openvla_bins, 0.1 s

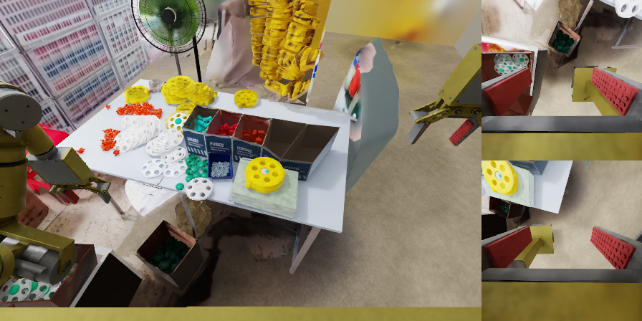R 422 -41 509, -2 66 75, 100 4 -2, 83. L -427 116 662, 2 66 75, 100 -2 -1, 83. Base. Camera 831, 1 -66 -75

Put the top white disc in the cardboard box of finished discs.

128 128 128 128 128 128 255 128 128 128 128 128 128 255 132 128 126
